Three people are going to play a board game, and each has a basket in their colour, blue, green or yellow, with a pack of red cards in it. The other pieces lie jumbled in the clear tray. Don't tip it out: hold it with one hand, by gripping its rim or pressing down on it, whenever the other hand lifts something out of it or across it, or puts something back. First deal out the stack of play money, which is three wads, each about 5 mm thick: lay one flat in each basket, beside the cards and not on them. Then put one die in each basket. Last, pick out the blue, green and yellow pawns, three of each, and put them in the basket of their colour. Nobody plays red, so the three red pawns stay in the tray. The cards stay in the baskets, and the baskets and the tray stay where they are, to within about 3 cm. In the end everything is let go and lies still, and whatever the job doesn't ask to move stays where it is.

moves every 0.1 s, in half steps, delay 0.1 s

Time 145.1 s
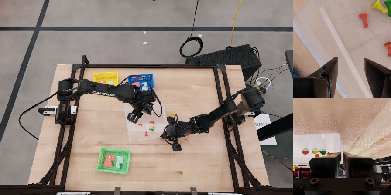C565 R518752308423563488512497401002 L499745335530595500445518418029

L536508385500526490500
L519504432497514493500
L507502473500506497500
L501500496
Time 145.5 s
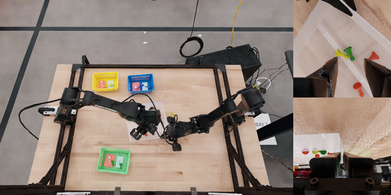C565 R518752308423563488512497401002 L504747319535594496436520425029

hold
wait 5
L503512502500500500492
L504524501500500500492
L506532502500500500494
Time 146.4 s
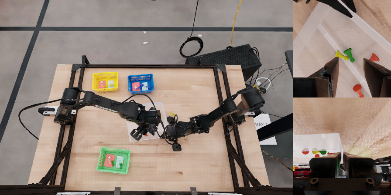C565 R518752308423563488512497401002 L504749319535594496437520425022

L506530502
L507528500
L509528501
L508528499
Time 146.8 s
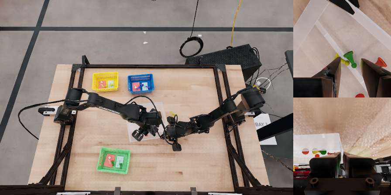C565 R518752308423563488512497401002 L506754319535594496437520425021

L508522499
L507514500
L504508498
L501504498
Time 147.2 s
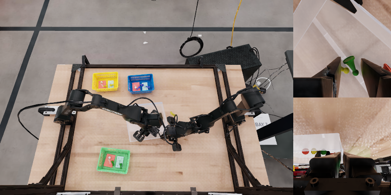C565 R518752308423563488512497401002 L507758319535594496437520425021

L501502498500500500494
L500502500500500500494
hold
hold
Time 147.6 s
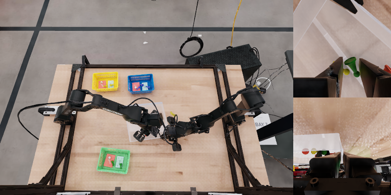C565 R518752308423563488512497401002 L507758319535594496437520425016

hold
hold
L500500500500500500484
L500502500500500500484
L500500500500500500487
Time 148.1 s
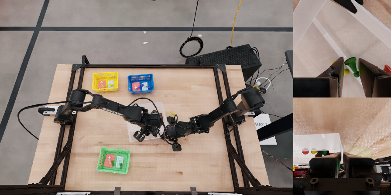C565 R518752308423563488512497401002 L507758319535594496437520425014

L500500500500500500487
L500500500500500500487
L497490500
L492478501
L489470502
L490474503
